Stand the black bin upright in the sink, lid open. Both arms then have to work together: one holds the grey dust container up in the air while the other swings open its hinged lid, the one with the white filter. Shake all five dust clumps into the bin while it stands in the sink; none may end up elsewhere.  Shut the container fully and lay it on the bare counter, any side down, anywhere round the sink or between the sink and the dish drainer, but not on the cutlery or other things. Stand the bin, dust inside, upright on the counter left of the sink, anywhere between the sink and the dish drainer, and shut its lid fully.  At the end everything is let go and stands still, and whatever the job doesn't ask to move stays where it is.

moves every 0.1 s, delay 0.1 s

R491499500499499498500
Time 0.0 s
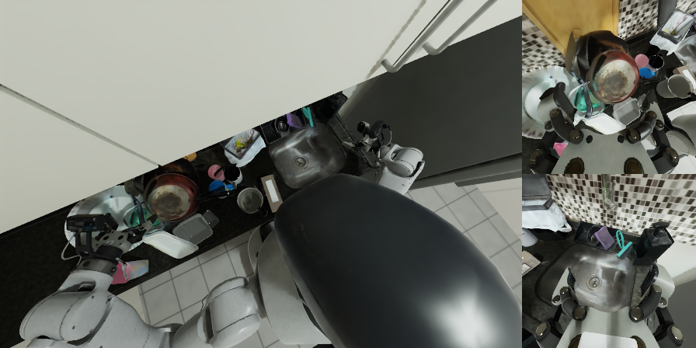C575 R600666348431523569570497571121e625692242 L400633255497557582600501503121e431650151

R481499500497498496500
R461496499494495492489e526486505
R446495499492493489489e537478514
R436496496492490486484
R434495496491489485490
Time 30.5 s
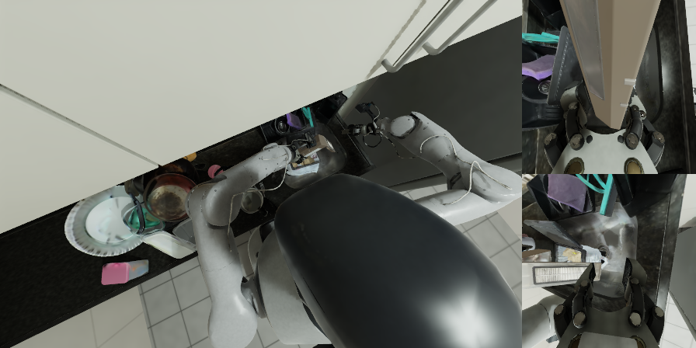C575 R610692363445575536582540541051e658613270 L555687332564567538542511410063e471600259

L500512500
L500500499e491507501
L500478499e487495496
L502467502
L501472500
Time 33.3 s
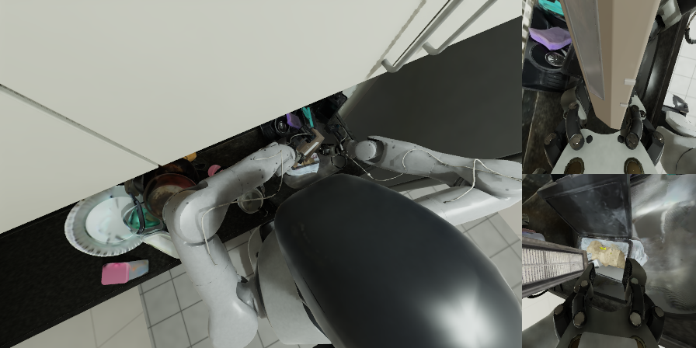C575 R574698339448577536584540537051e655605272 L546676326547577543567500426063e464589252

R501503503502502489500 L480491480488480505490
R501503503502501489500e495501510 L480493481488479505490
R502504503502501488500e494501512 L481497481488478505490
R503505502502501487500 L482502480487478505490
R502504502502501488500 L483505480486478505490
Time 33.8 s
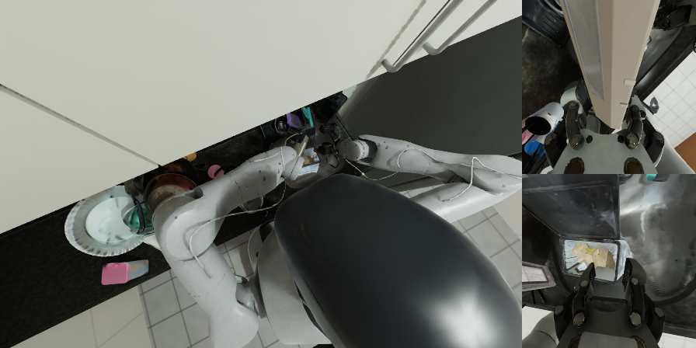C575 R576701341468585541592518534051e653606276 L535674316523590538592493461063e464582248

R501504502502502489500 L484506481486478505490
R501505502502502489500 L484506482487478505490
R500505500501501492500 L483507482487477505490
R500504500500500495500 L483508481486477505490e517494500
R501502500500500497500e492490507 L484508481486477505490e520492499
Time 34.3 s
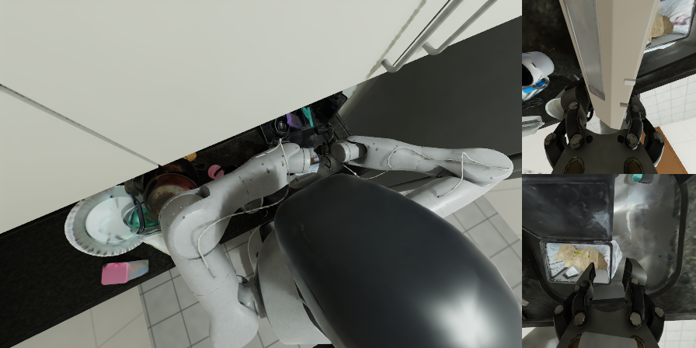C575 R577703342485588545595500531051e650609283 L525678304501599515599497510063e469582249

R502500501e493489504 L479507484487477507490
R502499502 L483513488490482505490
R501499501 L488520491492486503490
R501499502 L491529497495492502490e519506507
R501499502 L493534504498497502490e518510509
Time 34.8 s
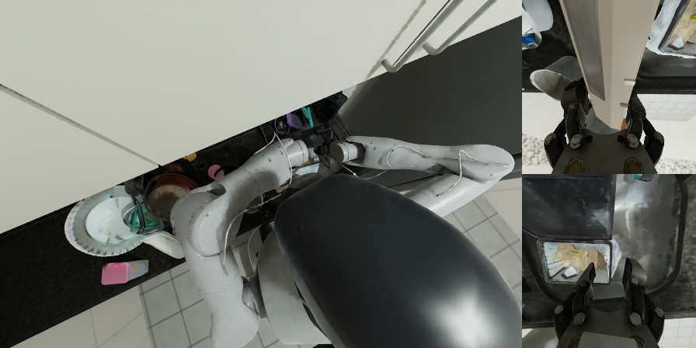C575 R577703342486588545595499531051e649607284 L518685298493600498592508537063e475582250

L493537505
Re496492502 L495540505
Re495491502 L496539503e512520512
L497537502e513519510
L496529502
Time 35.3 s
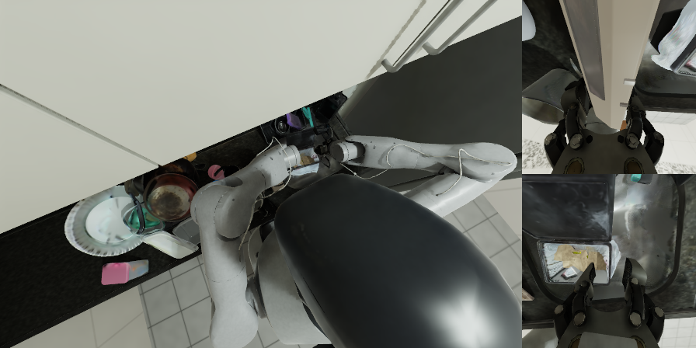C575 R577703343487588545595498531051e648605285 L516703301492600497592509539063e481590256

L498524500
L500516499
L500510498
Re496494502 L500505498
Re496494501 L500503498
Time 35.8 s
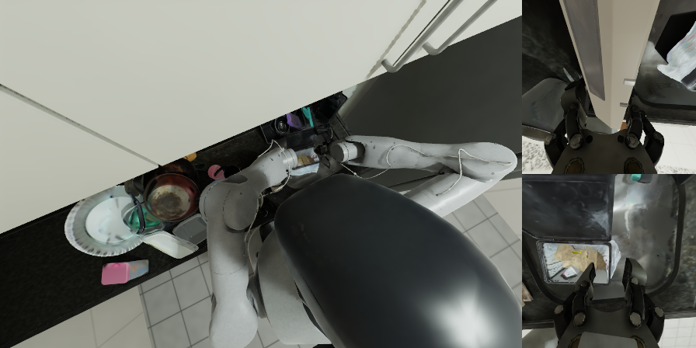C575 R577703343487588545595499531051e647605285 L515712302491600497591510539063e483596258

L500502498
L500501498
L500501498
hold
hold
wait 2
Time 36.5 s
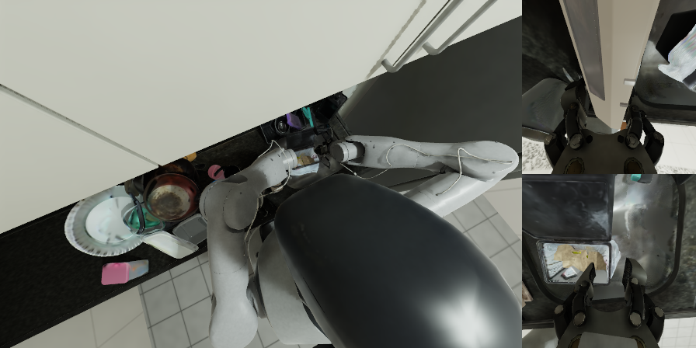C575 R578703343487588545595498531051e647603285 L515712301491600496592510539063e483596259

L500502500
L500504500
L500504501
L500504501
L500504501
L500504501
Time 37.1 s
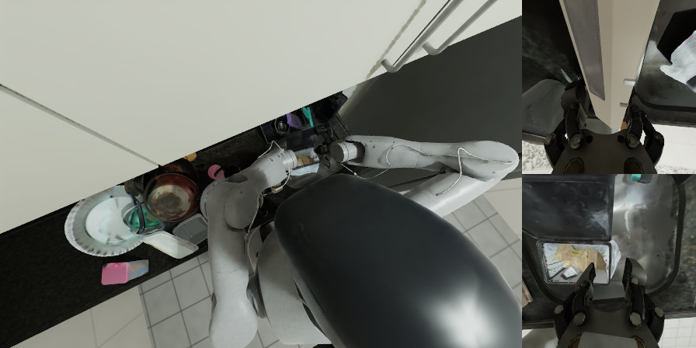C575 R578703343487588545595498531051e647603285 L515714301491600496592510539063e483597259

L500504502
L500504502
L499503501
L500500500
hold
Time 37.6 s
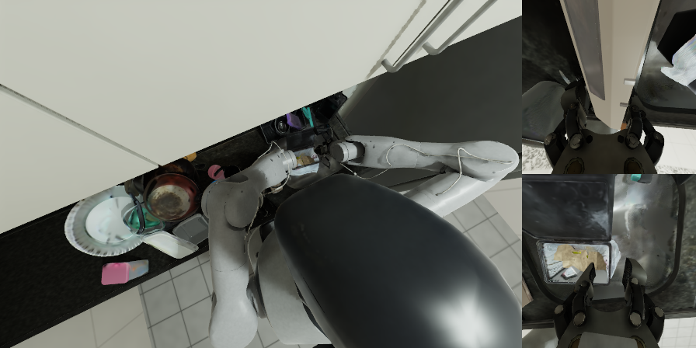C575 R578703343487588545595498531051e647603285 L515715301491600496592510539063e483598259

hold
hold
hold
R500506499 L500500500500500500527
R501511498500501500500 L500500500500500500527
R501521497500502500500 L500500500500500500523
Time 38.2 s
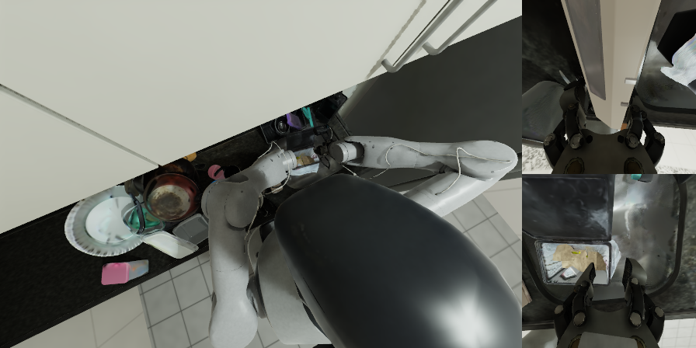C575 R578704343487588545595498531051e646604286 L515715301491600496592510539075e483598259

R501528497500502500500 L500500500500500500507
R501530496 L500494500
R500528498e492510513 L500487500
R500519499e492504510 L500473501
R501512498 L500464501
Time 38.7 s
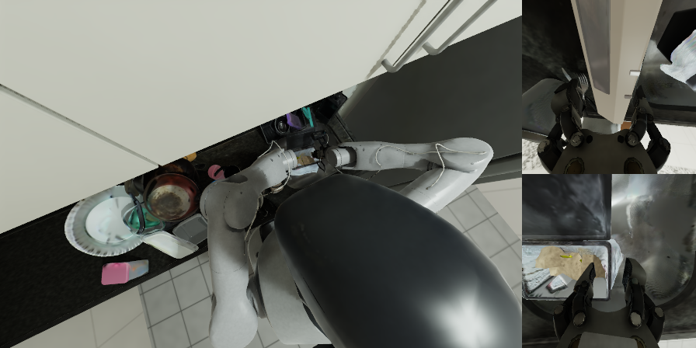C575 R578716342488588546596498529051e645610291 L515712301491599495592510539089e483595258

R500504500500500500460 L500460503
R500501500500500500460 L501460502
R499500500500500500462 L501469502
R499500500500500500481 L500478502e508483489
R500499500500500500493 L500489500e508490493
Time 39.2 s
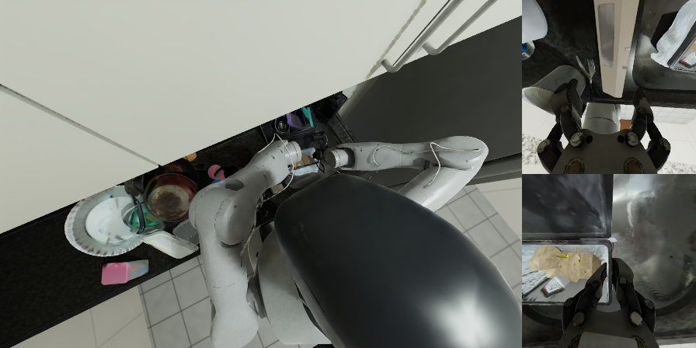C575 R578719342488588546596498529008e643611292 L515695301491600496592510539089e482585253

R500499501500500500493e497495502 L498496501
R500500500500500500493e497495502
hold
hold
R500494499499500501493 L496495501501501500500
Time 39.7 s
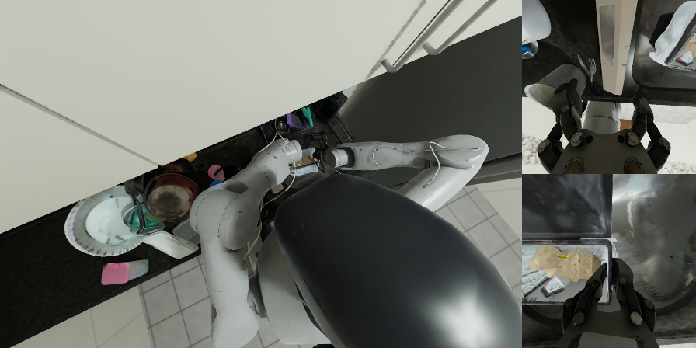C575 R578719342488588546596498529008e643610292 L515693301491600496592510539089e483582251

R501488499499500502493 L493490502502502500500
R498472497500500504493 L485481505505505499500
R496460495500499506494 L479474506508507499500
R491446495501498506494 L471465508510508499500
R490438495502497503494 L468459510512510498500e478469466
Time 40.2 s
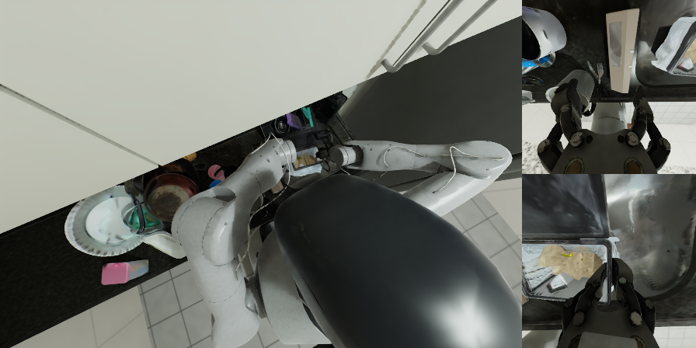C575 R578705338483589542596504529007e647602283 L507683304492599507595505529089e477574243

R486434494502496502494 L465457510512510498500e476471463
R484434492502496501494 L462458510512510500500
R479436490503495500494 L462462510512510499500
R475437489503495501494 L461465510512510498500
R470440490503495501494 L458471511513510498496
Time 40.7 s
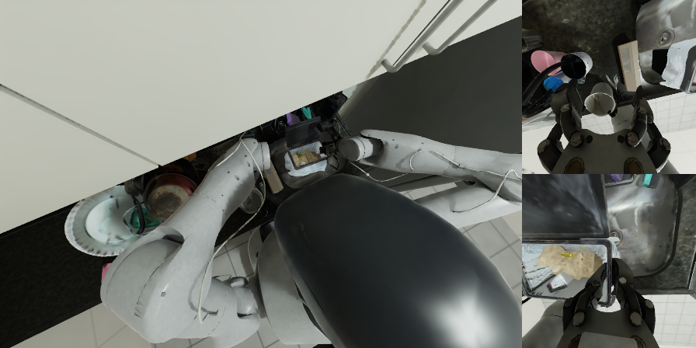C575 R571678332480589540593506535007e646588271 L490664309498596528599499511089e465564227

R467441494503495501494 L456475512513510498500
R463446499503494500494 L455479511512510498493
R460450504503493500494 L454481512513510499495
R453464510502491500494 L453482512513510498493e462513476
R448476516501490501494 L453482512512510498495e462517478
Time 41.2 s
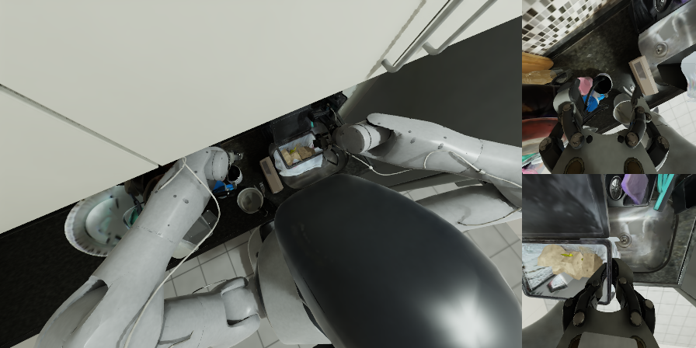C575 R553652329475589539589505545007e638578269 L468652315509587549599497488082e449564213

R444490520500488500494 L453482514513510497493
R440498523500487500494 L454482514513510498495
R438502523500487500494 L458485511511508498494
R438502523500487500494 L464487510509507498500
R438502523500487500494e449510534 L474491507506504499500
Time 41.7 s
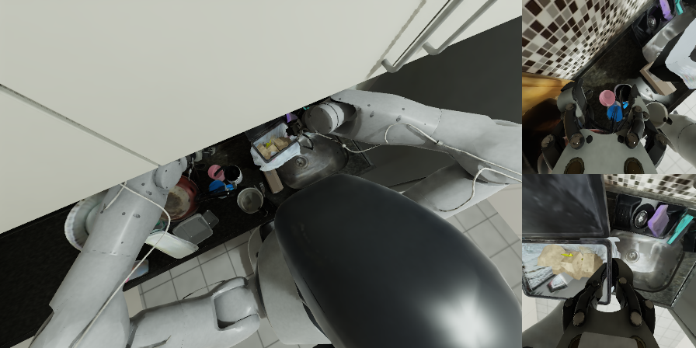C575 R524648339467588533577505564007e614573284 L447643321523574563595498468073e434572204

R437502523501488500494e449516532 L482494505504502499500
R439505521500488501494 L492497503503502499500
R442507520500487501494 L496499501
R456520517500490501494 L499500500
R466531514500492501494
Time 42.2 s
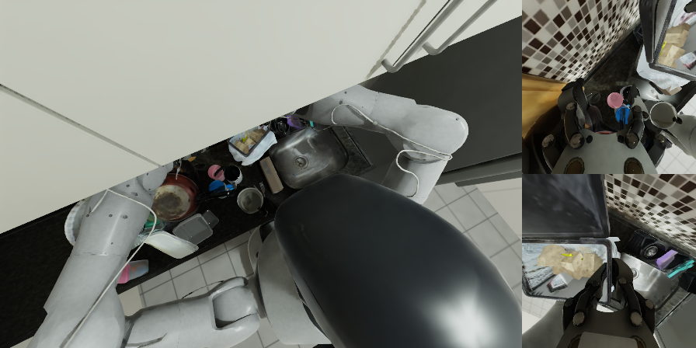C575 R496651349460588525561505579007e590580297 L441641322526570566593499464072e431576204

R481542508499494500494
R489545505500497500494e491527518
R495542501e498525516
R495536498
R496525498
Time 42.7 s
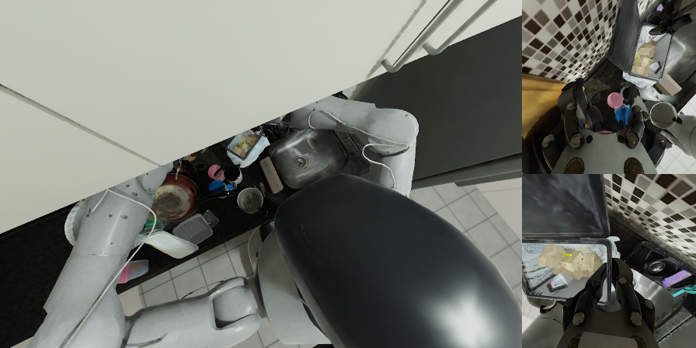C575 R489671353460589523555503583007e582592304 L441641323526570566593499464072e431576203

R498518499
R497510499
R498506499
R498503499
R498502498
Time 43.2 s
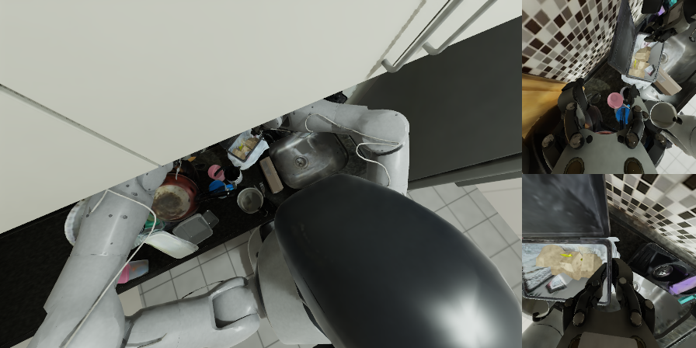C575 R489678353459588523555504583007e581595306 L441641323526570567593499464072e431576203

R498501498
R498501498
R498501499
R499500499
R499500499
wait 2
R499500499500499501538 L501502503
R499500499500499501538 L502504505
R501500500499500500529 L506507510
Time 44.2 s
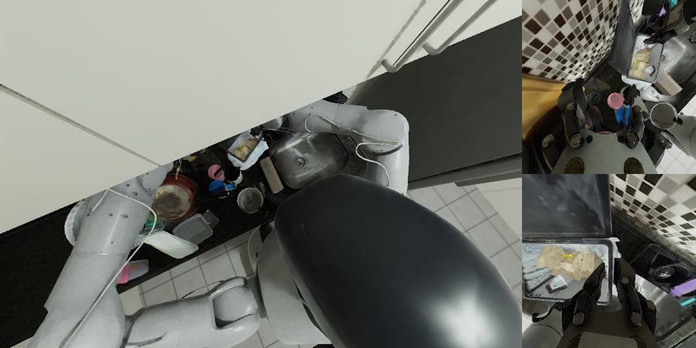C575 R488678352458588522554505584034e582595306 L441642323526570567593499464072e431576205

R501500501500500500510 L507509515
R501495500 L508511517499501500500
R501491498 L508511517
R502480496 L509511517500502500500
R503473493 L509512517
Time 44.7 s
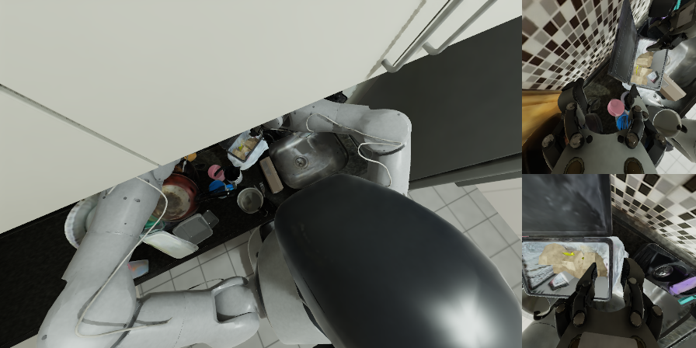C575 R489676352458588522554505584044e583594306 L444646331527570566593499463072e433577213

R507468491 L509515516
R510467489 L509516516
R520473486500500500510 L510518515
R528480483500500500510e537491495 L511519516
R538489480499500500518e547496495 L511517513
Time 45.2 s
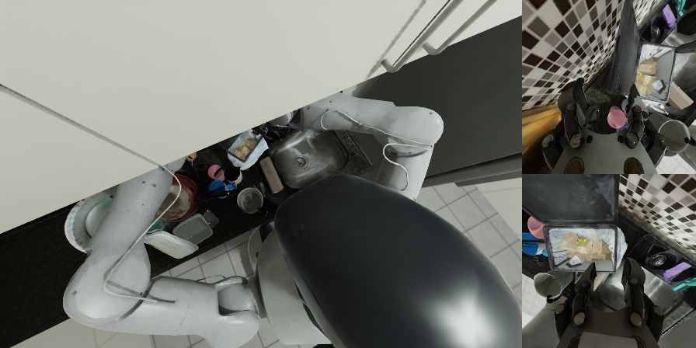C575 R495662346459588522554504584050e592586301 L448654339527570566593499462072e435580222

R542493478499500501513 L510514511
R546495478500500501519 L512504504
R547495478500500501513 L514496498
R547495478500501501519 L517488493
R546496478500501500513e554516484 L518485489e499492487
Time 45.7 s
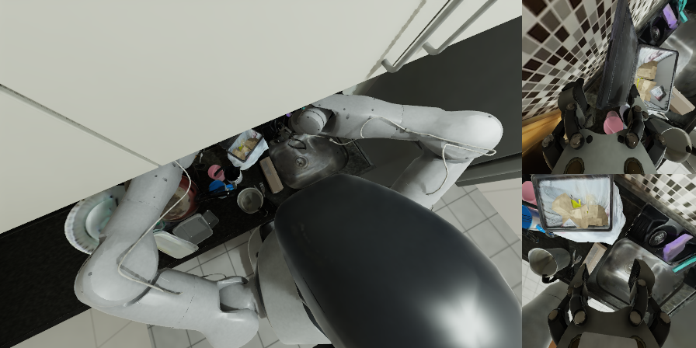C575 R517660335458588522555505584077e616585296 L453657341527570566593499463072e436581226

R541496479500500500516e549521486 L519483487e498491485
R535496481499500502510 L521482487
R525497487499500501509 L523485486
R517498491500500501505 L525488484
R508499496 L526493483
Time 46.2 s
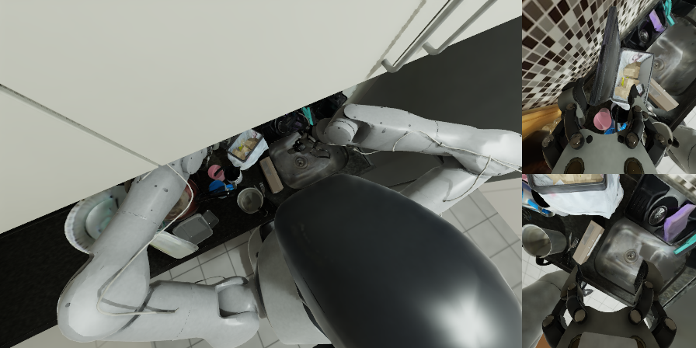C575 R535658327459588522555505584098e635592290 L463650335527570566593499463072e437576219

R503500498 L527496482
L527501482
L526505483
L524508483
L523509482e497501496
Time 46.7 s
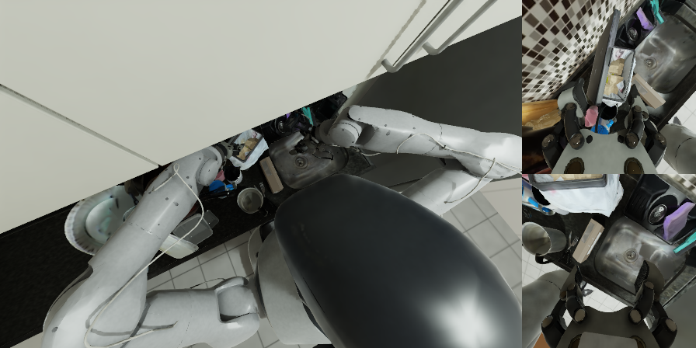C575 R536658326458588522555505584099e638594288 L476651326527570566593499463072e438572214

L516502480e494500489
L511495478
L503488477500500500510
L499485475500500500510
L497487481500500500510
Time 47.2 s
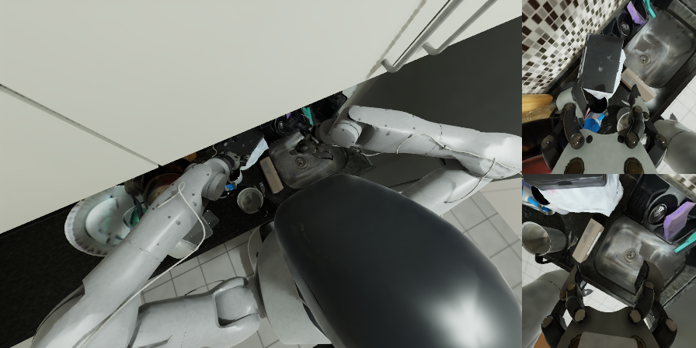C575 R536658326458588522555505584099e638594288 L481649316528570566593499462077e436572208

L498491487500500500505
L499496494
L500499498
hold
hold
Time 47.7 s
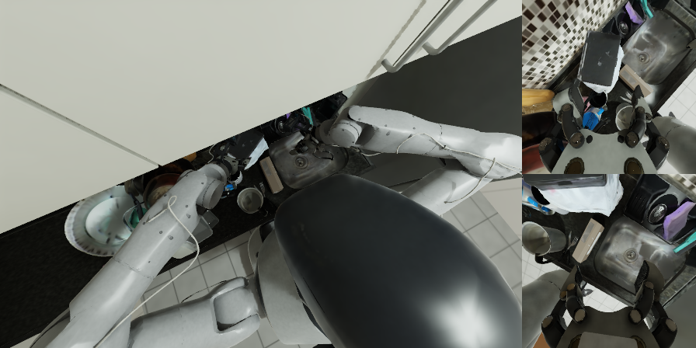C575 R536658326458588522555505584099e638594288 L480646312528570566593499462084e435571201

hold
hold
hold
hold
hold
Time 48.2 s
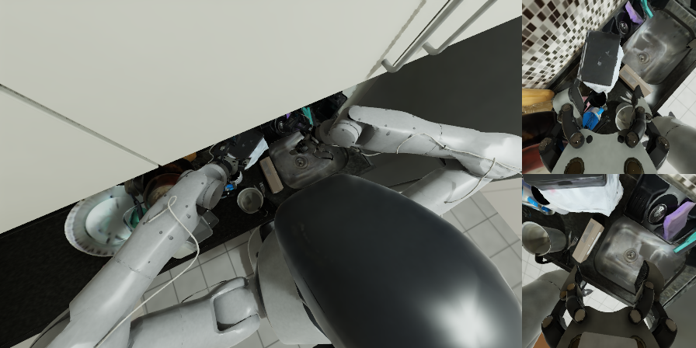C575 R536658326458588522555505584099e638594288 L480646311528570566593499462084e435571201

hold
hold
hold
hold
hold
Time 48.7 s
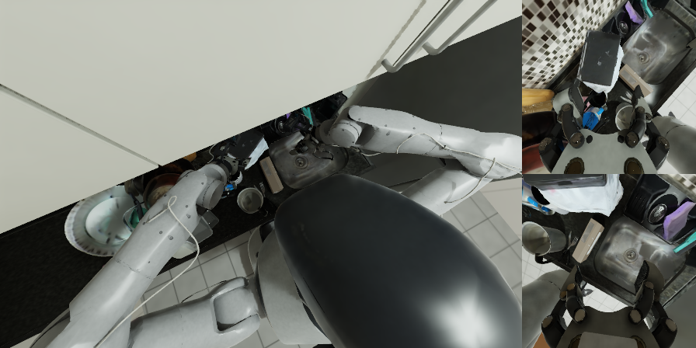C575 R536658326458588522555505584099e638594288 L480646311528570566593499462084e435571201

done
